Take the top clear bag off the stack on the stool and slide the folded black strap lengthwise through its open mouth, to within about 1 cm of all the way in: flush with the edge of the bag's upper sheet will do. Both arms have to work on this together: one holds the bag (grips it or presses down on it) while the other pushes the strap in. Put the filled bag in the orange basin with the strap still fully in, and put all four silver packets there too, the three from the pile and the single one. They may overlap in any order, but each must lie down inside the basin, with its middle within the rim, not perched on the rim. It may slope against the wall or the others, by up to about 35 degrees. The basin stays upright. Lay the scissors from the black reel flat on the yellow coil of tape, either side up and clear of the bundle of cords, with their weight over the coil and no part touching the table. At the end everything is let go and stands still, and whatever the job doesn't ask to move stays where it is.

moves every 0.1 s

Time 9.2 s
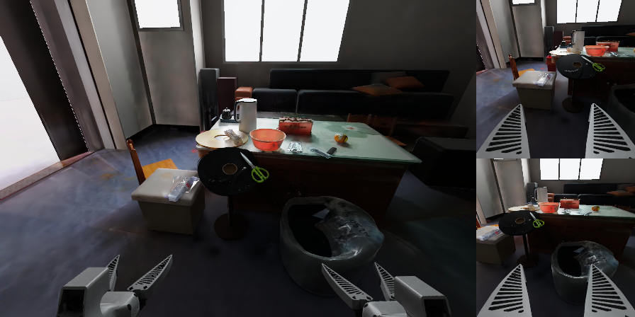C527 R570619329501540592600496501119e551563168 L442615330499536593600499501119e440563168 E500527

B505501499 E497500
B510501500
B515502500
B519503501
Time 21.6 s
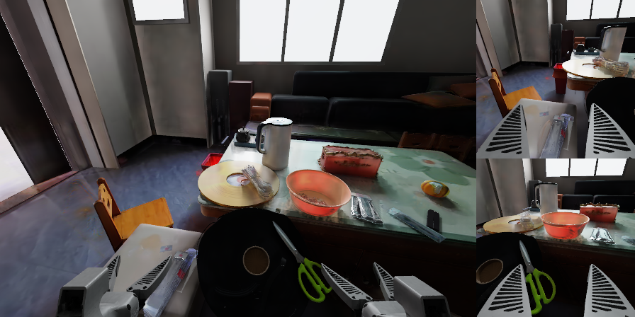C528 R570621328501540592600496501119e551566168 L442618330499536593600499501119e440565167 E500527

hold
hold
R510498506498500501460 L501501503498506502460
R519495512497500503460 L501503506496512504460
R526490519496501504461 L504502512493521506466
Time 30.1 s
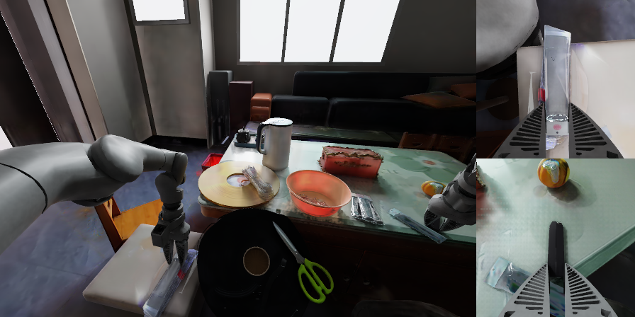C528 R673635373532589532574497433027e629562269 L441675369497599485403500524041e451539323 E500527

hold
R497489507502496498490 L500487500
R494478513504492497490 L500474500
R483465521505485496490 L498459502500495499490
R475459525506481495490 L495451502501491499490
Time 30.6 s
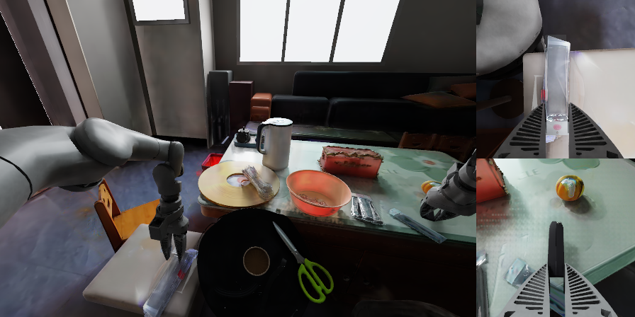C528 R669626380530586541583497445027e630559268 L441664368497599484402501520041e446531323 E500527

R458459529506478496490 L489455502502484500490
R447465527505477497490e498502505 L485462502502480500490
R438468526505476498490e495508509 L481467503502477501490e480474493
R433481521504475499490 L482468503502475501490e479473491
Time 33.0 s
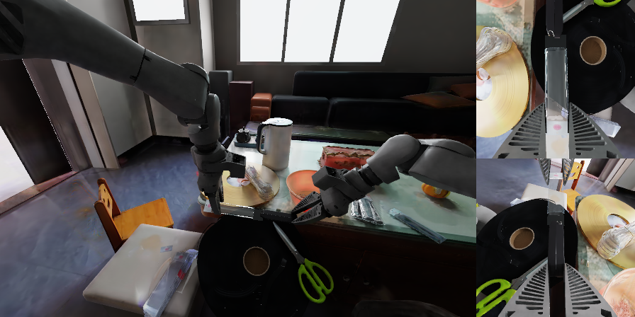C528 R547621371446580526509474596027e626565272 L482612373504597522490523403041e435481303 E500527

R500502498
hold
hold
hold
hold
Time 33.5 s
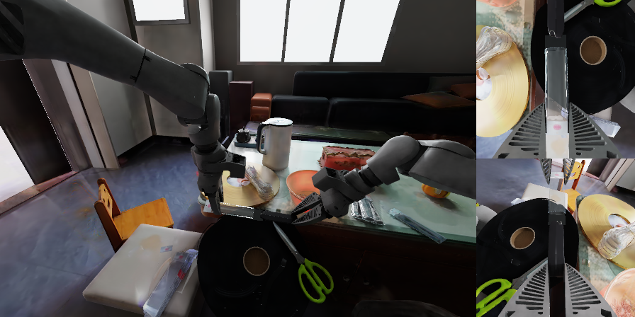C528 R547621370446580526508474596027e626566272 L482612373504597522490522403041e435481303 E500527

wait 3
R495499501
R489499503499499500490
R488499503
R489497504
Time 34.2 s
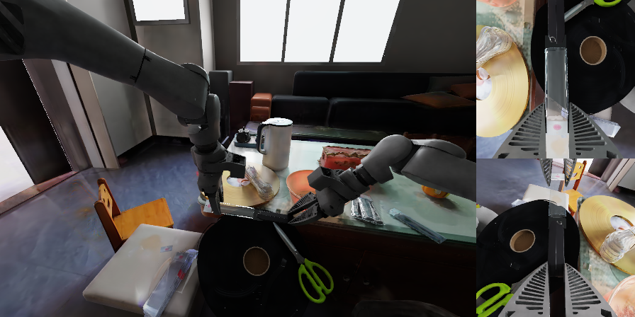C528 R543621371445580525508475597027e625567274 L482612373504597522490522403041e435481303 E500527

R494498502
R497498501
hold
hold
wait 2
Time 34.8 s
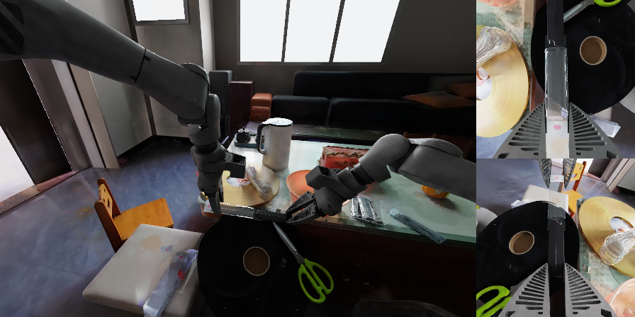C528 R542621371445580525508475597027e624568275 L482612373504597522490522403041e435481303 E500527

R498500500500500501490
R496501501
R495500500
R494500499
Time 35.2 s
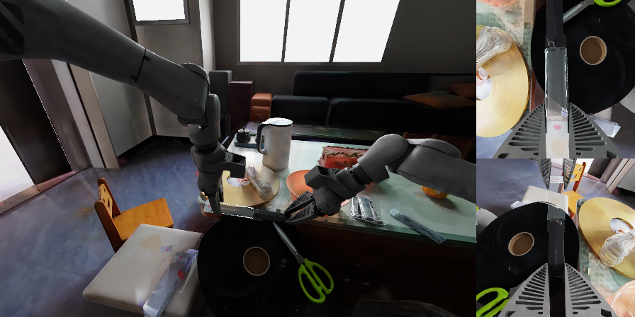C528 R541621371445580525508475597027e624568275 L482612373504597522490522403041e435481303 E500527

R494500500
R494499501
R494498501
R494498501
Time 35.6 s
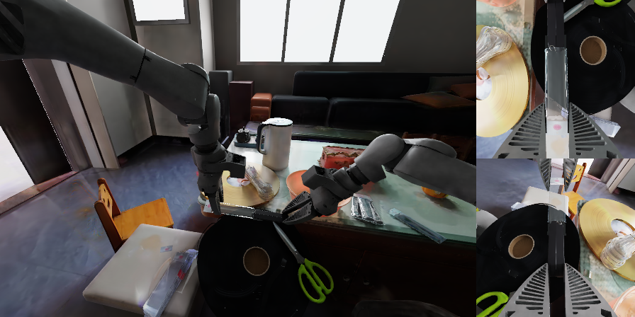C528 R539621371445580524508476597027e623569276 L482612373504597522490522403041e435481303 E500527

R496499501
R496499501
R495499501
R494499501
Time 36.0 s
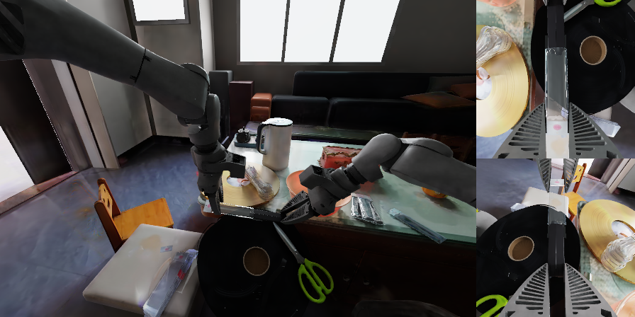C528 R537621371445580524508476597027e622569277 L482612373504597522490522403041e435481303 E500527

R495499501
R497499501
hold
hold
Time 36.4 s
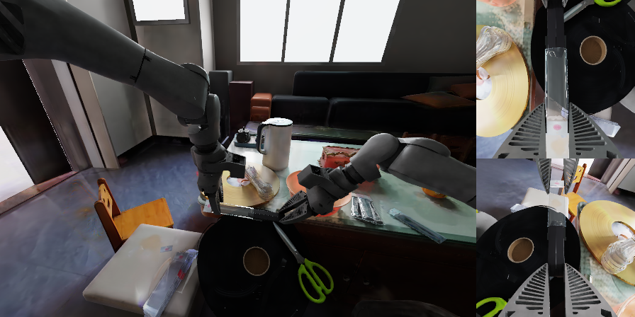C528 R536621372445580525508475597027e622570278 L482612373504597522490522403041e435481303 E500527

hold
R494498501501499501490
R487497502
R480497502
R476495502
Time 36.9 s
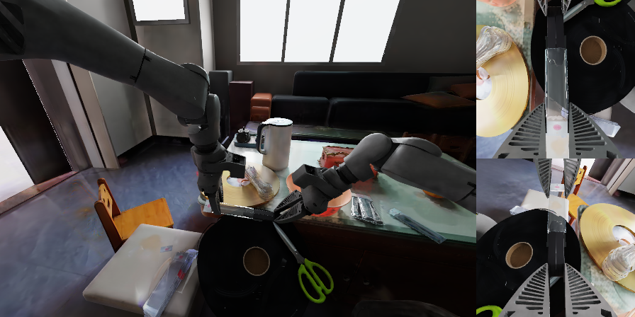C528 R531620372444579525507475597027e619571281 L482612373504597522490522403041e435481303 E500527

R473494502
R472494502
R474494502
R477494502e490498515
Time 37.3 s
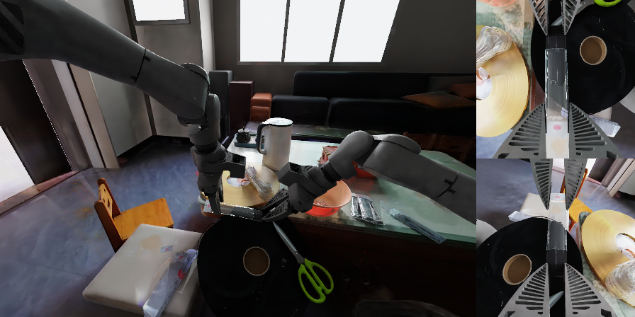C528 R521619373444579525507475597027e615573286 L482612373504597522490522403041e435481303 E500527

R482495502e493496512
R485493502
R491495501
R496497500
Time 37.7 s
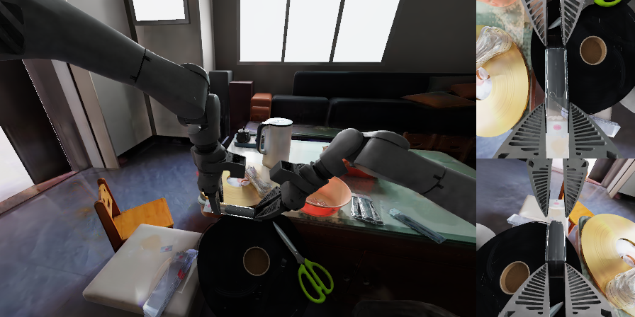C528 R517618373444579525507475596027e613572289 L482612373504597522490522403041e435481303 E500527

R499499499
hold
R499499499500500500518
R500500499499500500518
R508502499499501498517
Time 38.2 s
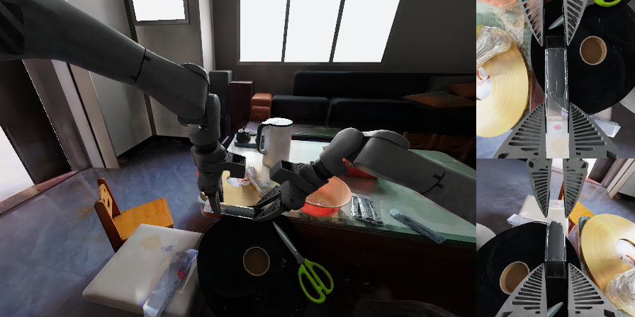C528 R517618373444579525507475597042e613572289 L482612373504597522490522403041e435481303 E500527

R517505498499503495500
R521506498499503494500
R521506499499503494500
R513503500500502497500
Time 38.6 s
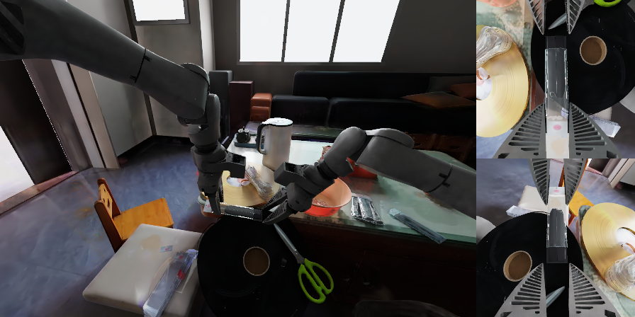C528 R524620372450583525509476597043e615570289 L482612373504597522490522403041e435481303 E500527

R505501500
hold
hold
hold
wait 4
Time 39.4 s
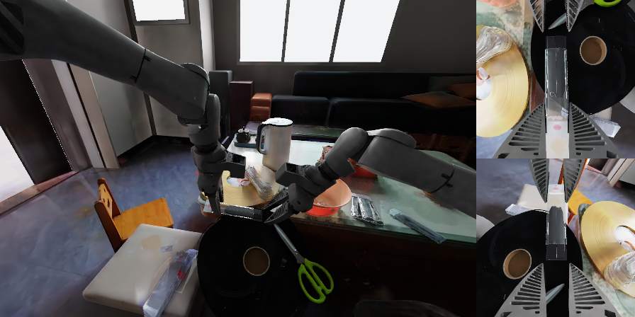C528 R525620372451583526509475596043e615570288 L482612373504597522490522403041e435481303 E500527

R499503501500500502464
R498505501500499503464
R495505500500499502482
R492502500500500501507
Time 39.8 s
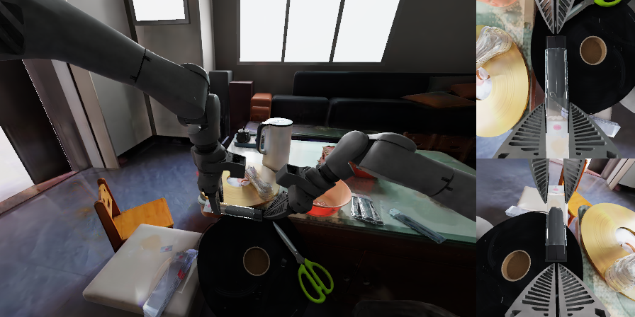C528 R524621373449582526509475596002e615571287 L482612373504597522490522403041e435481303 E500527

R487499501500500500506
R484498500
R483495503
R484495503
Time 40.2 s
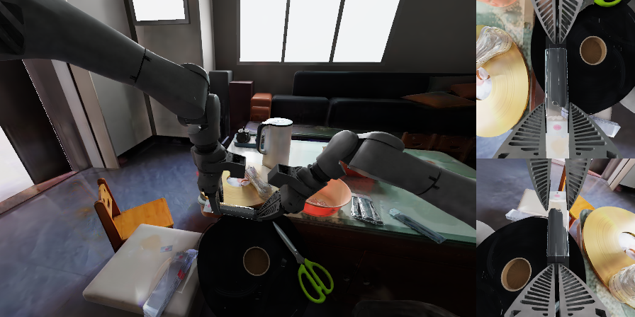C528 R518621373448582525509476597004e612573291 L482612373504597522490522403041e435481303 E500527

R488496503
R491497503
R495498503
R498498502
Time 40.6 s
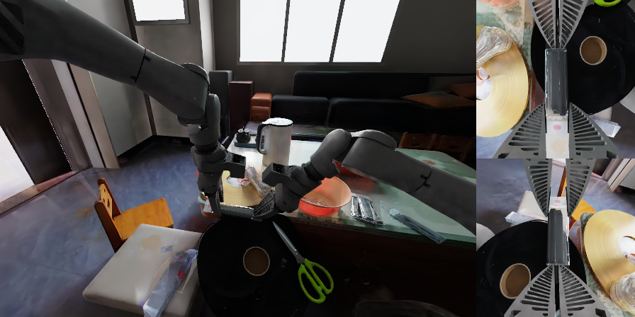C528 R514620373448582525509476597004e610573293 L482612373504597522490522403041e435481303 E500527

R500499502
R501499502
R501499502
R500499502
R500499502
hold
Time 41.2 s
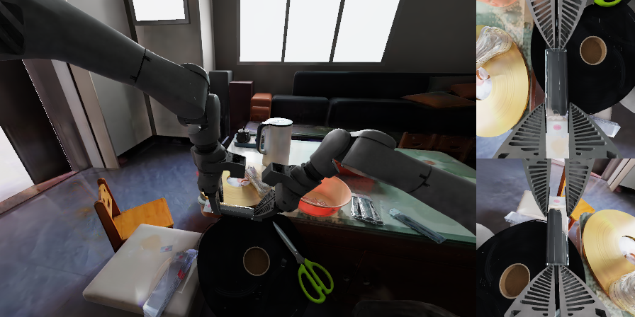C528 R514620373449582526509475596004e610573293 L482612373504597522490522403041e435481303 E500527

hold
hold
R511494500500500500532
R522488499500501500532
R538481500498505501518
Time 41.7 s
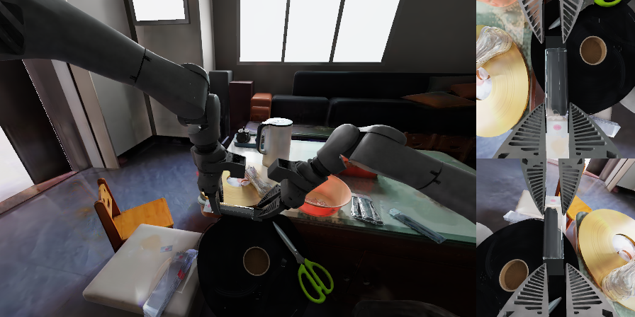C528 R520616374449581527511474596033e613570291 L482612373504597522490522403041e435481303 E500527

R548480500496509501500
R559482506493519501500 L503494502498500496490
R565483511490528502500 L507488503495499492490
R561486512490529502500 L512482509494497488490
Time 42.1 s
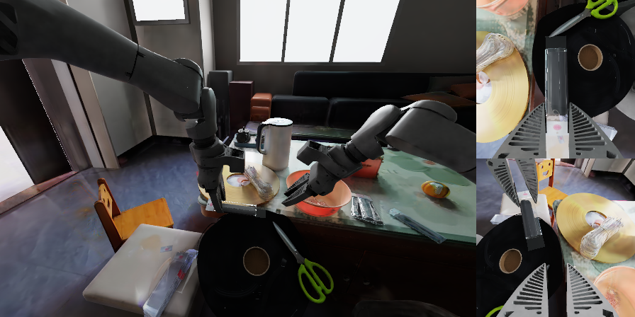C528 R543606378456583534538483591035e619564287 L485609373511598517492518402041e433481303 E500527

R554488512490527502500 L517480511493495486490
R543490509492522502500 L532483513494492486490
R535487509494519502500e514460499 L543488515496489488490
R536485511495517501500e517453497 L550496516498487491490
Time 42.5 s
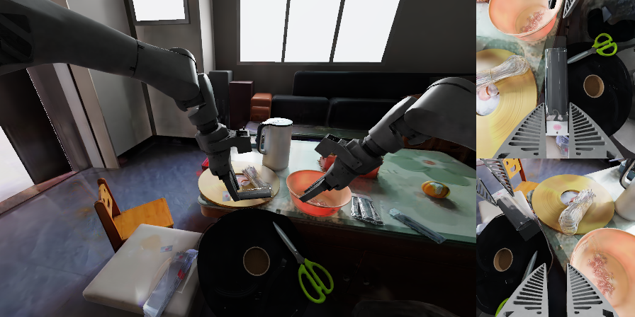C528 R558606379464587534563496578035e621556288 L500602378528595513507512401041e433485306 E500527

R540476517497518500500e514454497 L553500517499486493490e519519518
R541470521499519501500 L554503515500486493490e520522519
R539473518498520501500 L552507513499485493490
R543479516497522501500 L553506514499485494490
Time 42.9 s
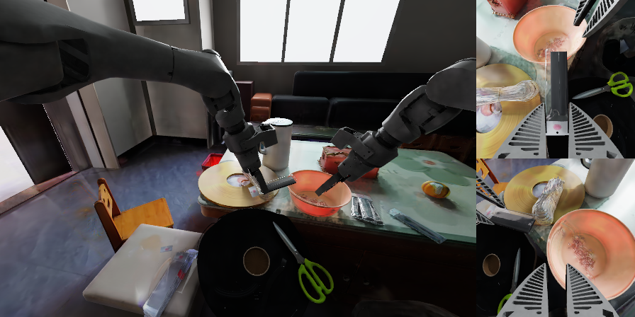C528 R573603383473589536581501558035e625542287 L523601385536591520529510405041e442492312 E500527

R544476519498523501500 L555503515499486494490
R543483516497523500500 L555504514499486494490e533526514
R541487514496523500500 L556503514499486493490e534528512
R541494512495524500500 L554509511498486494490
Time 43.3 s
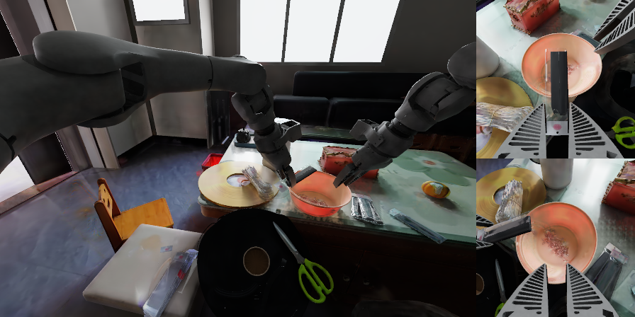C528 R591600387486592536596503529035e624534288 L546600392540587528549506413041e456501316 E500527

R543500511495525500500 L556506513499486494490
R546508510494527499500 L554512512500488494490
R549514508493530499500 L550521511500489494490e542532498
R547519507493530498500 L536533509500492495490e529535501
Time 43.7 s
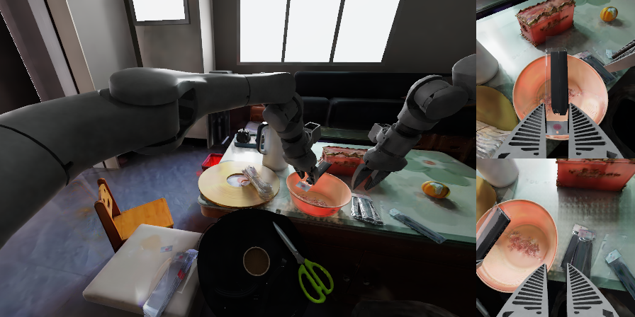C528 R610605388501596529599502489035e623532291 L566604398542583536563501422041e472510316 E500527

R545523506493529497500e492492510 L522545505500494497490
R533520504495522498500e493492509 L512547505501496499490
R522506508499516499500 L509546505501497499490
R508503504499508500500 L505538504
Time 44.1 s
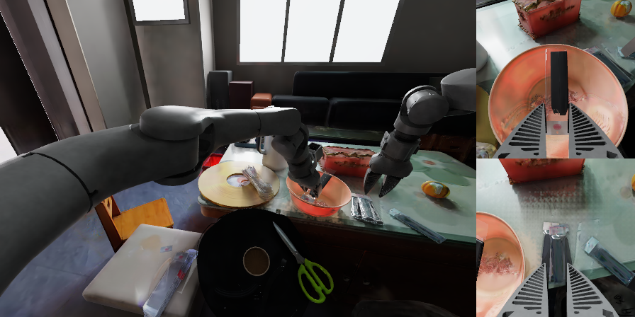C528 R623612389511597521593497462035e620530294 L572621400543582539567500426041e478522316 E500527

R502503501 L502531501
R498503499e499490499 L501523500
R498504498e500487498 L500518500
R496492506 L499510500e498509501
